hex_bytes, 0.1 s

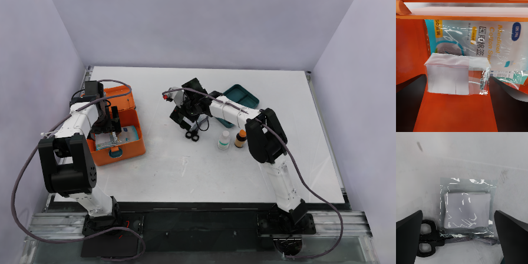R -24 886 621, -50 79 37, 42 -15 89, 86. L -337 840 500, -20 93 31, 95 10 31, 78. Camera 940, 3 85 52, 100 -3 0

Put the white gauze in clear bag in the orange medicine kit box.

8057FF7F77FD7F97FD00081B80185A7FC7F67FF903
